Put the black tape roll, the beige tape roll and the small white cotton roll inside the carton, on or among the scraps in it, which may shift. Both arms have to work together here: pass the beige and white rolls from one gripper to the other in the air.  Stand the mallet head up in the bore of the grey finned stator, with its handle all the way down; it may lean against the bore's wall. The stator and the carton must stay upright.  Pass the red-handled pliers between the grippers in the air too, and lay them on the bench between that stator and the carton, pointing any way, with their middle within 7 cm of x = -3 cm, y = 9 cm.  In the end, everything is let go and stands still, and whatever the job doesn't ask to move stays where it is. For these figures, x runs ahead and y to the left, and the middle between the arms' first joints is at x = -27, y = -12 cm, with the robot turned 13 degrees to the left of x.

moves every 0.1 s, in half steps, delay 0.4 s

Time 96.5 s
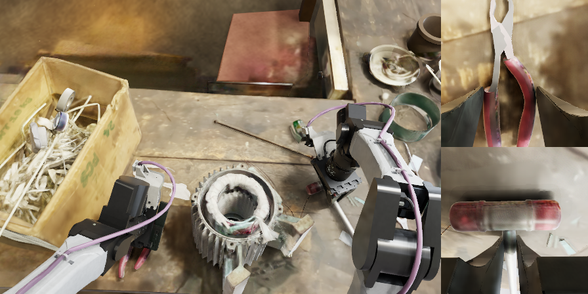C560 R574707330496600500592504538014 L464707310513587548596500473060

R468380534541496503490 L497512488
R465378530543496505490 L499512488
R461368529547496507490 L499512488
R457358527551496508490 L497512488
R454360524551496508490 L497512488
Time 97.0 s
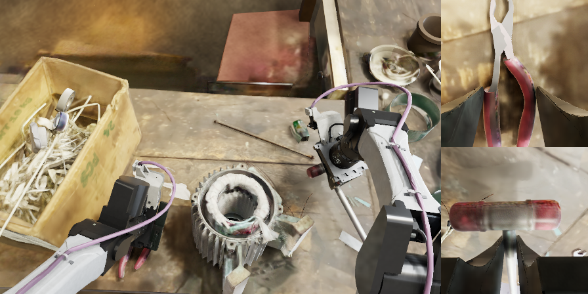C560 R570692334493598517592499540014 L464707310513587548596500473060

R454372518547496508490 L499512488
R453374512547496508490 L499512488
R452374506548496510490 L497512488
R456376503546496511490 L497512488
R454372501546496513490 L499512488496498498521
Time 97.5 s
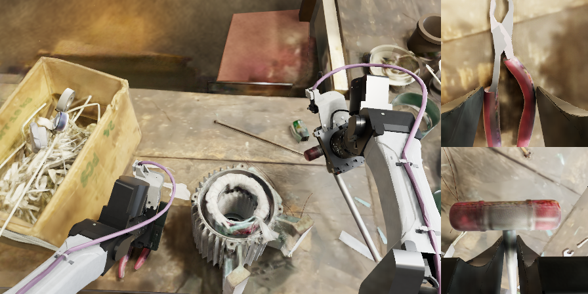C560 R565675338490592538590493542014 L464707310513587548596500473060

R454370499546496513490 L499512488496500498521
R453372495546496513490 L497510488496498498518
R453368492546496513490 L499498492
R452366488546496513490 L501488494
R452366486546496513490 L502482496
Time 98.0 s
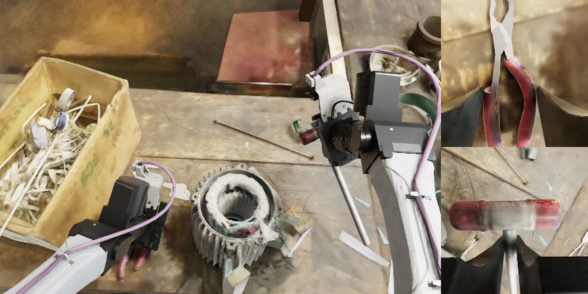C560 R558660340485581557590487542014 L464707310513587548596500473070

R451364482546494515490 L502470498
R453364475546494515490 L504460504
R452362471546494515490 L507448511505500495500
R463386474538496514490 L511448521509500495500
R455374463542496515490 L509432521511500495500
